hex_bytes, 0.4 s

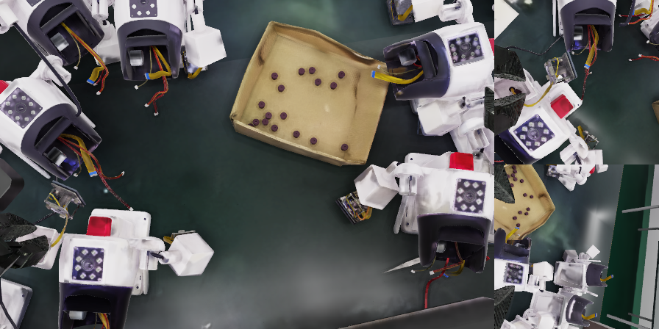R 334 640 267, -35 58 74, 90 -1 44, 95. L -306 771 65, 17 97 19, 75 0 -67, 17. Camera 996, 0 98 22, 100 0 0

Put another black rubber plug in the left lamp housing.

8008008008008008000009F481D75E80D85D7C9D02
